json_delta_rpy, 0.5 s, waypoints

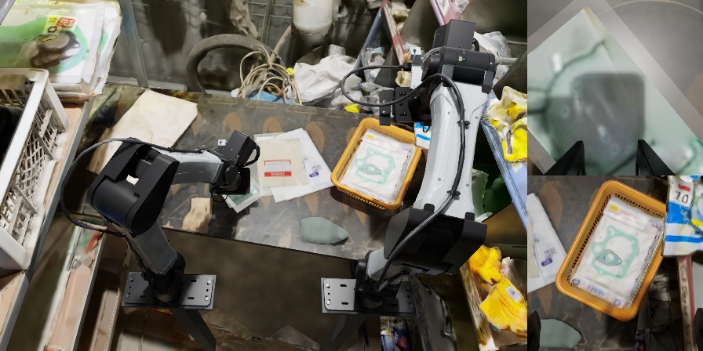R 281 -280 311, 47 -2 -88, -1 -100 2, 98. L 290 103 19, 42 -1 -91, 2 -100 2, 33. Camera -255 -11 883, 56 3 -83, 4 -100 -1

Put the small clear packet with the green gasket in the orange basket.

{"right": {"position": {"x": 0.1, "y": 0.0, "z": 0.1}}, "left": {"position": {"x": -139.7, "y": -81.4, "z": 0.6}, "rotation": {"roll": 0.3, "pitch": -3.8, "yaw": 1.6}, "grip": 0.33}}
